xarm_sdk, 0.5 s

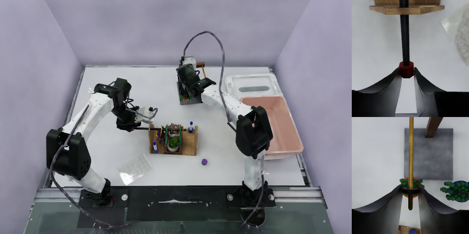R 464 -45 158, 77 9 -63, 12 -99 0, 26. L 271 200 126, -2 -35 -94, -100 4 0, 22. Camera -174 6 948, 52 0 -86, 0 -100 0
right.set_servo_cartesian([463.7, -44.9, 158.1, 179.6, -50.6, 7.1])
right.set_gripper_position(238)
left.set_servo_cartesian([270.9, 200.3, 126.4, 179.7, -20.7, -92.2])
left.set_gripper_position(200)

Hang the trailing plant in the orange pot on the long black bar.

right.set_servo_cartesian([375.9, -60.6, 192.6, 177.6, -48.3, 8.9])
right.set_gripper_position(0)
left.set_servo_cartesian([270.9, 200.4, 126.4, 179.7, -20.6, -92.2])
left.set_gripper_position(0)
